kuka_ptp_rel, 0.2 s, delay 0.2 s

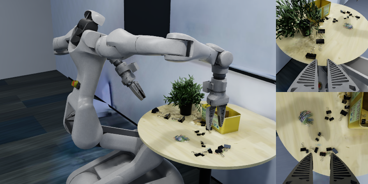R joints 56 -76 -139 -112 13 -31 71, 303 -381 132, 0 0 -100, 100 -1 0, 59. L joints 121 65 -42 -153 -62 59 -13, 186 159 112, 40 -48 -78, -76 -65 0, 29. Base. Camera -652 -1493 819, 41 84 -34, 90 -44 0

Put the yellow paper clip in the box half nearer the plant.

END
